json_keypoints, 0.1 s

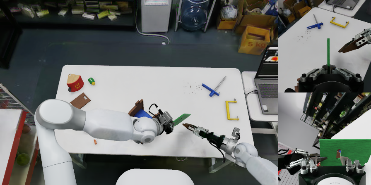R 450 -212 226, 50 85 -17, 35 -38 -86, 62. L 463 -151 218, 40 -48 -78, -83 -55 -9, 6. Camera 48 -13 1338, 46 3 -89, 3 -100 -2
{"right": {"points": [389.8, -313.3, 245.8, 435.9, -196.1, 260.6, 464.6, -227.1, 190.5]}, "left": {"points": [415.1, -94.3, 312.2, 452.2, -158.5, 217.0, 473.7, -144.4, 219.4]}}

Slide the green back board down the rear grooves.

{"right": {"points": [386.1, -319.9, 246.9, 432.1, -202.4, 261.6, 460.8, -234.1, 190.5]}, "left": {"points": [415.2, -94.4, 312.3, 454.8, -157.0, 217.3, 471.5, -146.1, 219.1]}}
